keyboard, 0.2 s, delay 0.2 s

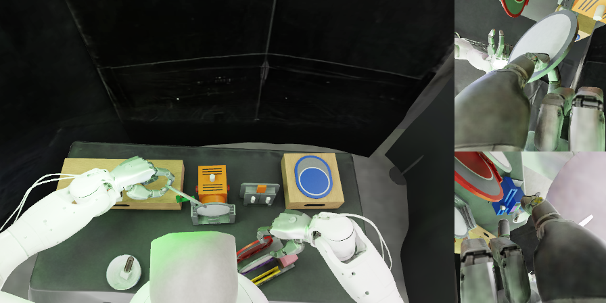R 140 969 210, -34 91 -24, 58 1 -81, 32, tips -49 -74 198, -46 -115 198, -26 -78 97, -6 -80 91, 13 -87 80. L -152 899 368, 68 73 -4, 36 -29 89, 4, tips -39 89 189, -40 100 189, -25 78 97, -4 81 92, 15 85 82. Camera 1220, 2 88 48, 100 -2 0

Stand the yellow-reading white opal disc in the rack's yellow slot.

L> r5 w2 i1 x4
